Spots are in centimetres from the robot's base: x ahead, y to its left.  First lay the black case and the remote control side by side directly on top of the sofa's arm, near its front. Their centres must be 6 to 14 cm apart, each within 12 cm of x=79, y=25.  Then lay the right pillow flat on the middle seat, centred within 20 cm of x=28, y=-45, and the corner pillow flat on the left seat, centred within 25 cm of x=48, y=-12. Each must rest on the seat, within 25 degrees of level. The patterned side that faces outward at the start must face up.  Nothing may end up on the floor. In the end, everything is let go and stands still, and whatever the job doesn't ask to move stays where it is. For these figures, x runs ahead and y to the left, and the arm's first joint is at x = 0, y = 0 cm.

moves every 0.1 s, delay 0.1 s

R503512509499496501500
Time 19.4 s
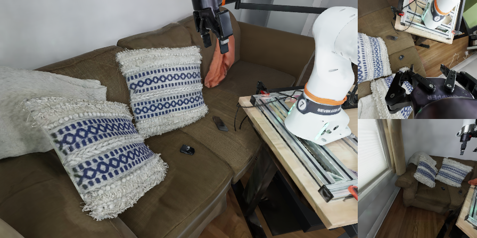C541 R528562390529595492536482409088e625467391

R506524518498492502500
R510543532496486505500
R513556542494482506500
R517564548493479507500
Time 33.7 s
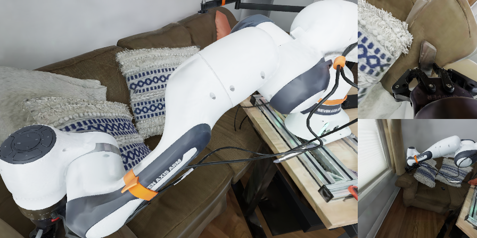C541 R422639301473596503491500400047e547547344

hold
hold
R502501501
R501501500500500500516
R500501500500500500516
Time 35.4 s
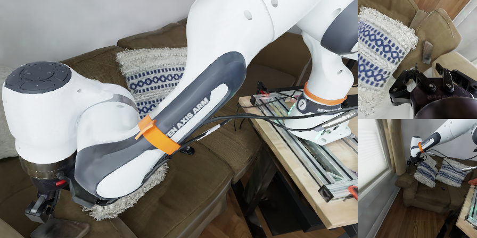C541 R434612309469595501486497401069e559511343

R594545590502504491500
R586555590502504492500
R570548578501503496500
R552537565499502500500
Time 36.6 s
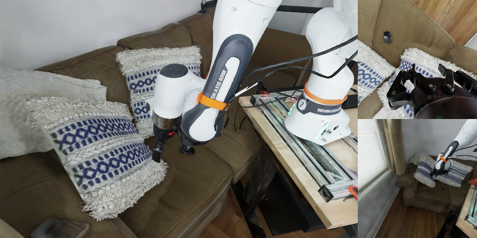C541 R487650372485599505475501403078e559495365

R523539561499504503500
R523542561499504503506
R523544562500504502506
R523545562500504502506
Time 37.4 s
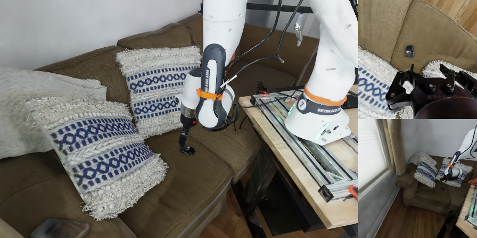C541 R510673408490599504468501405085e548507398

R513539549500503503500
R501528532500502504500
R490519518501501504500
R483512508501501504500
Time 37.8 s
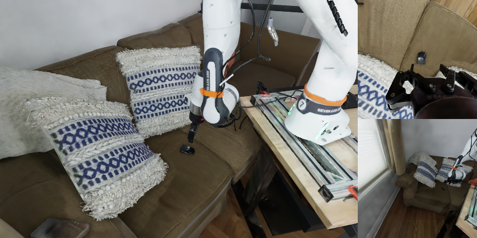C541 R518681420491600504466500406085e547514410

R480508504501500504500
R482507505501501504500
R484507507502501504500
R488507507502501503500
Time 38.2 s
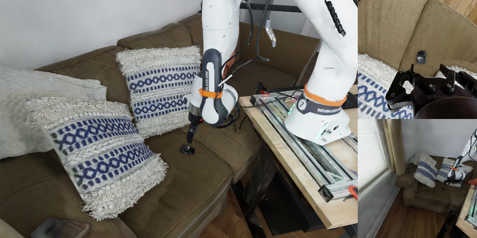C541 R515681419489599504466500406085e547516411

R493507506
R497505504
R499502503
R500499502
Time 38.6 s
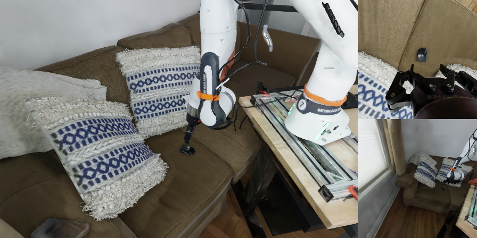C541 R513683420487599505466500406085e546518411

R501498501
R501497500
R501497499
R501497499
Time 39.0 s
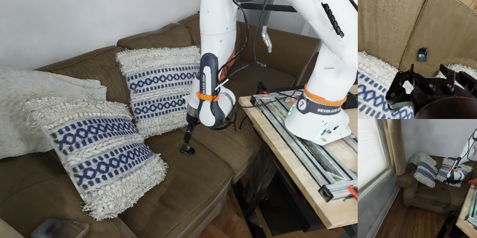C541 R513683421487599505465500406085e545520412

R501497499
R501497499
R501497499
R501497499
R499512501
R498527502
R497544503500500500490
R495558504500500500490
R493559505500500501491
R492556506
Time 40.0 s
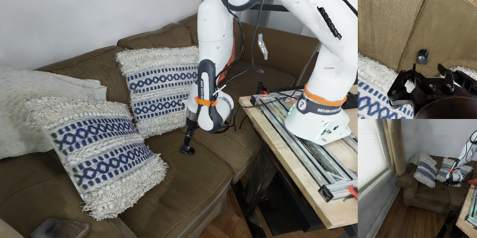C541 R513692421488599505466500406075e543527413

R492547505
R492540504
R493528503
R494519502
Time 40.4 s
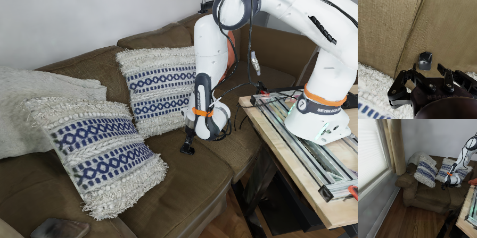C541 R512703422488599505465500406074e542537414

R495513502
R496510502
R497509501
R499508501
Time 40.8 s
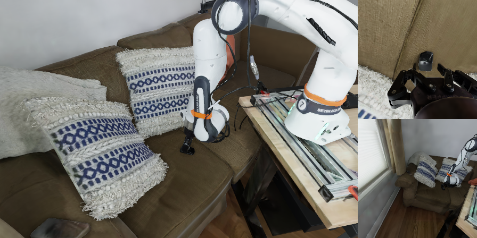C541 R511704422487599505465500406074e541540414

R500506500500500500460
R500504500500500500460
R500501500500499500460
R499499500500499500460
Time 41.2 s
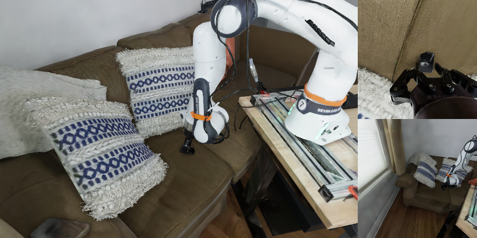C541 R511706422487599505465500406050e541542414

R500498500500499500460
R500498499500500500460
R500498499500500500460
R500498499500500500460
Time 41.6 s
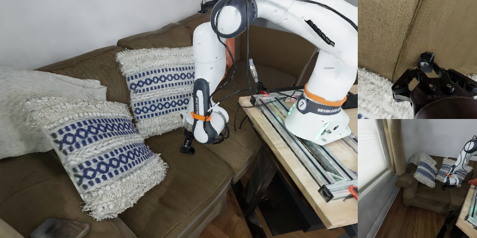C541 R511706422487599505465500406048e541542414

hold
hold
hold
hold
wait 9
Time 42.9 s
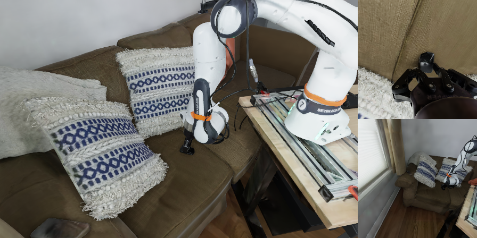C541 R511706422487599505466500406048e541541414

hold
R499484496
R497469492
R488455474500498500490
R481447457500498501490
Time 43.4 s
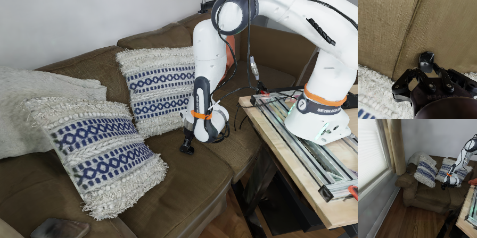C541 R509701421486599505466500406048e541536411

R477444441500497500490
R478445433500497500490
R481448430500497499490
R483450431
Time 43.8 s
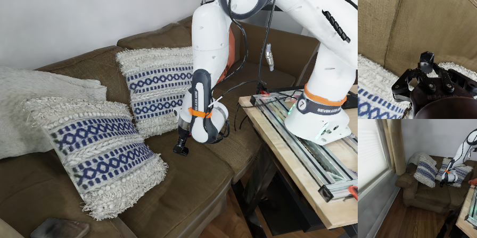C541 R500685402482598505470500405048e541523397

R484452433500498498490
R484453436500497499490
R483453437
R482453438500498499490
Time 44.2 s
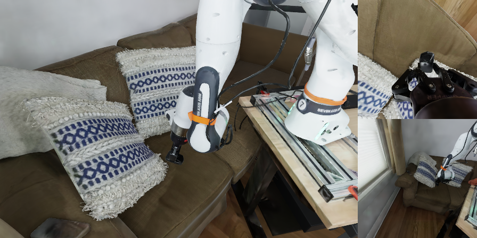C541 R494671380481598505473499404048e546511376

R481453438500498499490
R480453436500497500490
R478454434
R476456433500498500490
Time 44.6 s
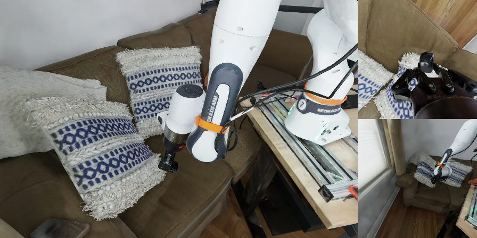C541 R488657361480598505476500403048e557502357

R474457433500498500490e539486458
R472457433500497500490e535490466
R472458435501496500490
R471457436501496500490
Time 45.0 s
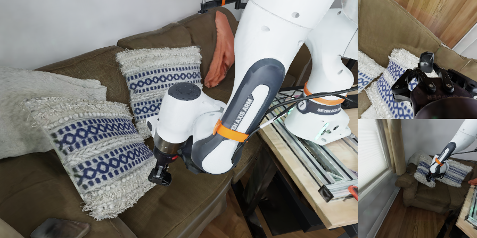C541 R482644339478597504478499402048e570496345

R470457435501496500490
R470457434502496500490
R468458433502496500490
R467458433502496501490
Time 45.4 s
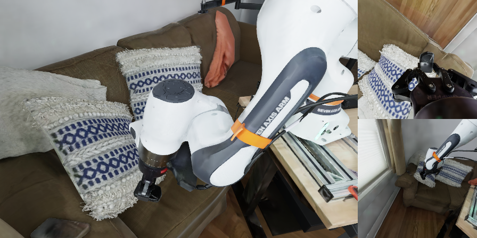C541 R476630319477597502481498402048e577495339

R461465432503496501490
R455473432503496501490
R444489434504495502490
R435504437505495502490
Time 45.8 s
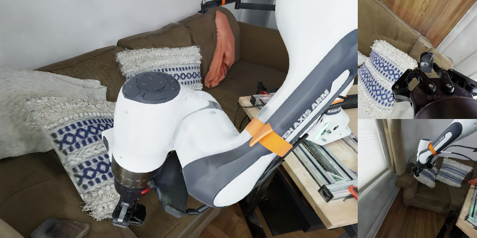C541 R467618298476597499484495401048e578499335

R426524443506495502490
R421538446505495502490
R424548452505495502490
R431552457504495501490
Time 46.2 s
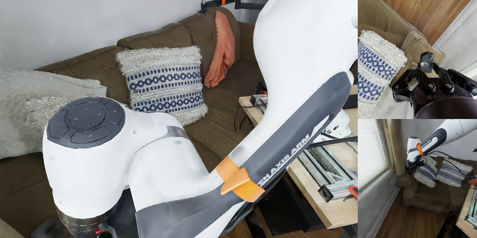C541 R450621285474597502486498401048e569515330

R447539463502495502490
R460527461500494503490
R474517463499494503490
R488521475500496501490
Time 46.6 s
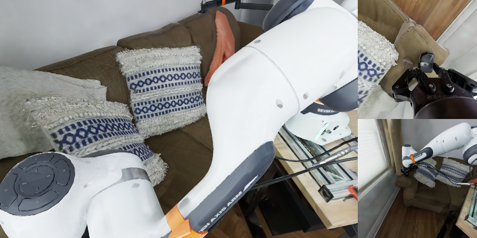C541 R438632279472596503488500401048e559536331

R493529486501497500490
R496526493501497499490
R497521496501498499490
R498514497
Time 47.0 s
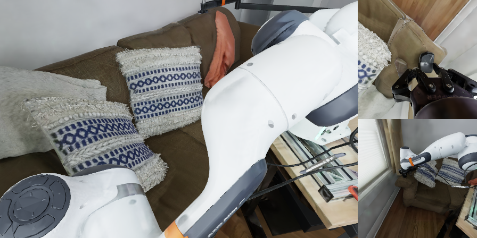C541 R436637277471596503488499401048e557544332

R499509496
R500507496501497498490
R501508497501497498490
R499507496
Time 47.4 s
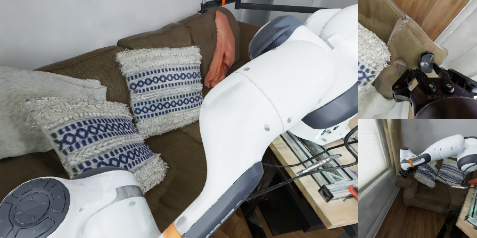C541 R437639277473596504488500401048e556546332

R498502494
R498496491
R498495492
R499495495
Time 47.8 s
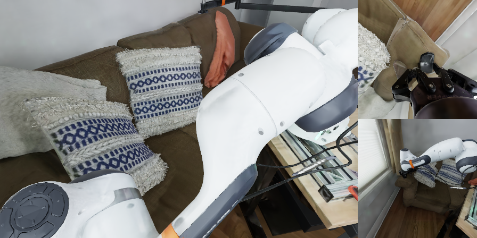C541 R436640276473596503490500401048e555549334

R500496498
R500497500
hold
hold
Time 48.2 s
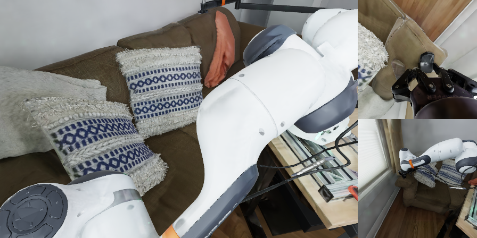C541 R436639275472596503491500400048e555549334

hold
hold
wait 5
R501500500500501500516
R500500500500501500516
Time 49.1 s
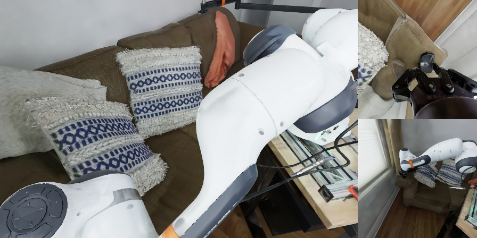C541 R436639276472596503491500400048e555549334

R500500500500501500516
R500500500500501500510
R500486502
R501472504501500499500
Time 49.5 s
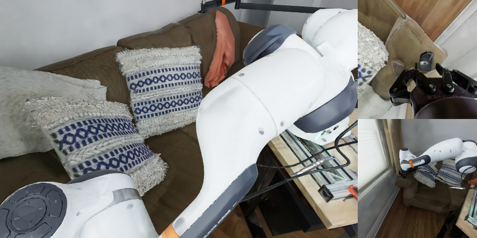C541 R436639275472596502491500400064e555547334

R505466526503497498500
R509466548506493497500
R515472570508491495491
R519478581509489495491
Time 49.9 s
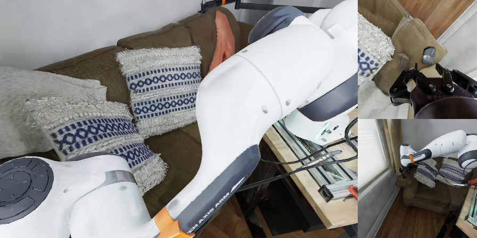C541 R435629284475597504496503400062e556537334

R523482586510489496490
R525484587510488496500
R526484586510488497493
R526483585509487497500
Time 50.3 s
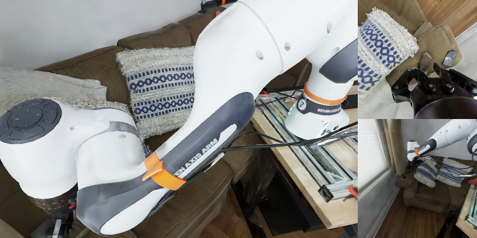C541 R438624308480597511509513401050e559520337

R523483585509487497492
R521483585509487497495
R517484584508487497492
R513486584508486498500e507463528
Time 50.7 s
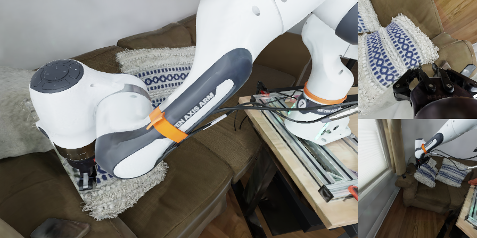C541 R444620333484597518523522405041e561508342

R509490584508486498493
R506492584508486498500
R502496582507486498491
R499498581507486498495
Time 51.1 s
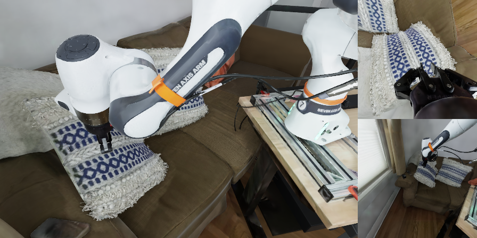C541 R447618358487596525537528412033e561501350

R495501582508486499492
R491503582509486499500
R488506581509486499492
R485508580509486499500
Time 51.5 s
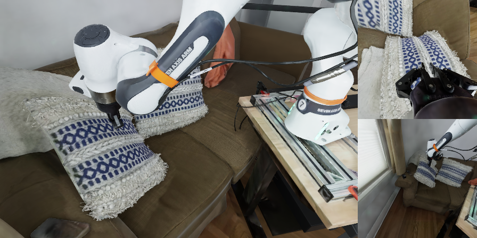C541 R447619383488594531550533420023e558500357

R480513580509486499492
R476517581510486499500
R473522580510486499492
R468524579510486499500
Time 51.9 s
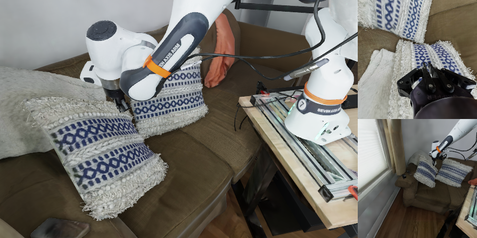C541 R445623407488592537562536430014e553503364

R465525577510486500492
R463525577510486500500
R463526577510485500493
R462526577510485499500
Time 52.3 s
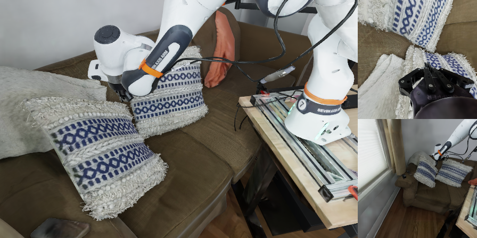C541 R441629430487589543572538442006e546511372

R464524569509487500494
R465522561509488500500
R470515539506491502500
R475510520504494503500e491524517
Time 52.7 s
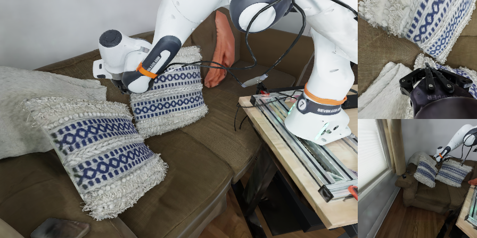C541 R436634450486587548579539452000e541520381

R479506506502496503500
R482503501502497504500
R485501501501498504500
R487502503501499504500
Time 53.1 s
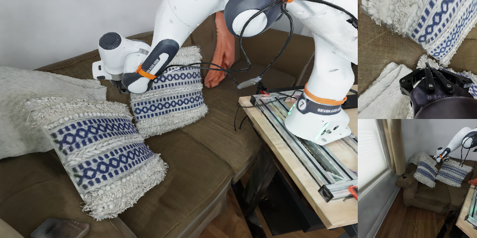C541 R434635450485586549580539456000e540523383

R489503504501500503500
R493504504
R495503503
R498502501
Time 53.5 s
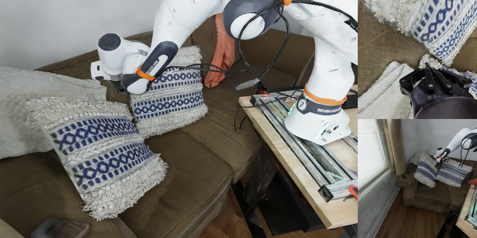C541 R431636452483585549580542456000e539524384

hold
R500498499
R501498499
R502498499
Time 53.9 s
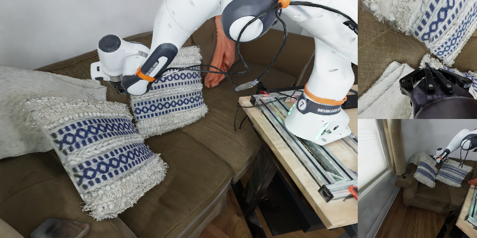C541 R430636452482585550579542456000e539526385

R502499499
R502499499
R502499499
R502499499
R502499499
R500512507
R497526514
R493543523
R488556531
R485555530
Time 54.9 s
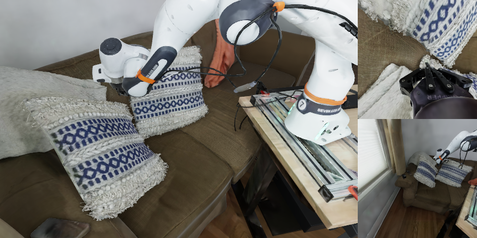C541 R431644456484585549579541455000e538531388

R483549527
R483537519
R483527512
R489518509501500501500
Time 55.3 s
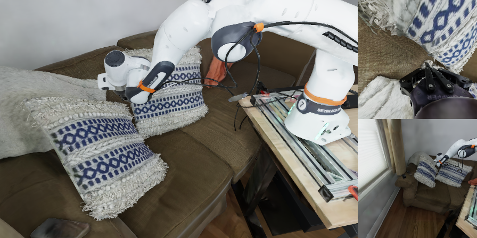C541 R429656464483585550579542455000e536544394

R496513508502502500500
R506509510504507499500
R514506514506510498500
R522504519509515498500
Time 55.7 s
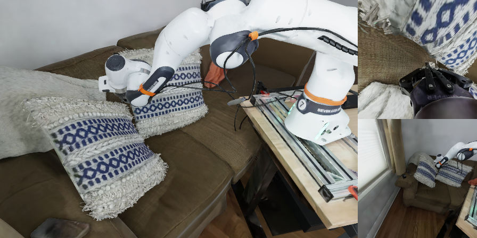C541 R430659466484584552577543453000e536548395

R531504524511518497500
R542505532513521495500
R550507538514523494500
R555508540514523493500
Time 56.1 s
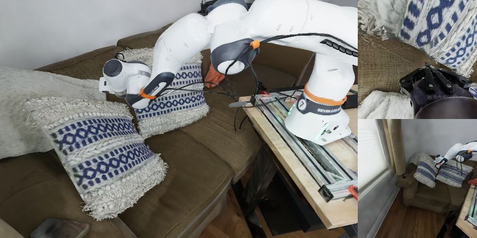C541 R435658469493579561568548445000e536551392

R557508539514523494500
R559508534513520495500
R559508529512517496500
R562507524510514496500e499493481
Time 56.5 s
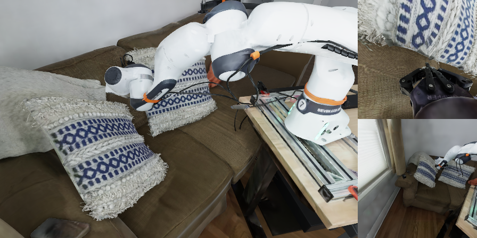C541 R446661476506573569559553439000e536553389

R565505520509512497500e500487478
R570505518509510497500
R573504516508509497500
R575503515507509497500
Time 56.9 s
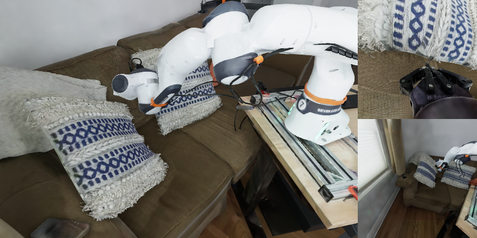C541 R457664479510568573554558439000e536553384

R575501514507508498500
R573498513506507499500
R572496513506507499500
R569494513506507499500
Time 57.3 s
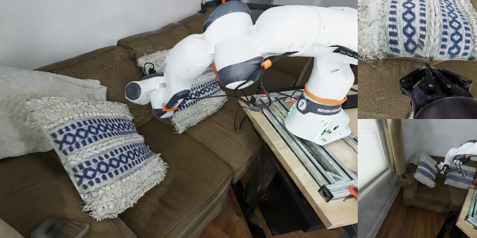C541 R472668480514564575551561439000e536552376

R565492513507506500500
R550493511506505500500
R538495509505504499500e502494489
R520492503503505504500e501493492
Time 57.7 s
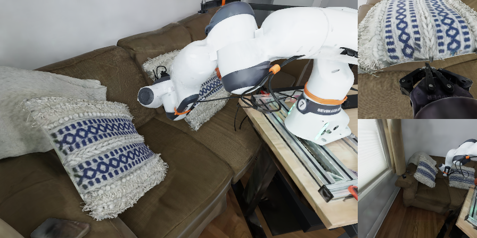C541 R484670479516561577548563439000e537551371

R507490497502507508500
R497488486501511515500
R489486476500514520500
R482483466499516524500
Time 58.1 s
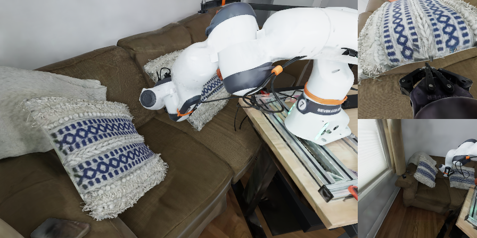C541 R483670477515562577535569437000e538550368

R479479461499517527500
R492467462499519531514
R505456465499521534512
R524445472499522536528
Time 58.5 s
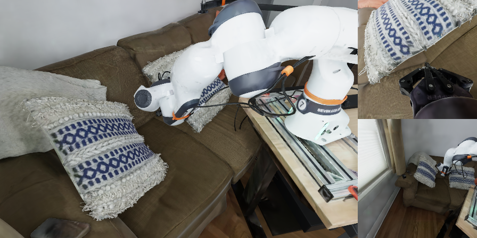C541 R476665465509566575502575434012e540546361

R538439476498523538518
R553440482498523538540
R563444487497523539533
R566451492497522536540
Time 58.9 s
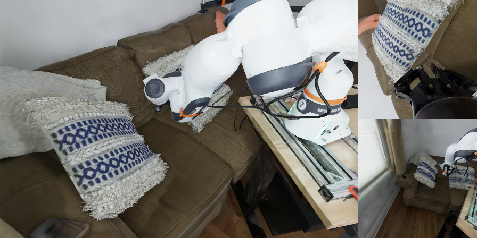C541 R485651460499568573460567437042e546537348

R564456495498520533535
R553463497498516527536
R542467498499513522527
R527474499499509515517
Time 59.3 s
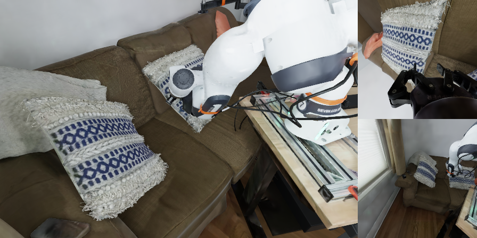C541 R501643459492567573433551446080e552530341

R515480499499505509508
R506484500499503505500
R502486500499501504500
R500486501500501503500
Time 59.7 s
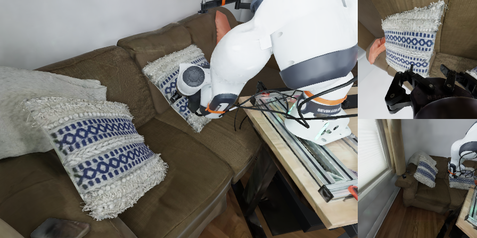C541 R504641458491568573428546448088e553527340

R501487502500501503500
R501488501
R501492500
R501495499
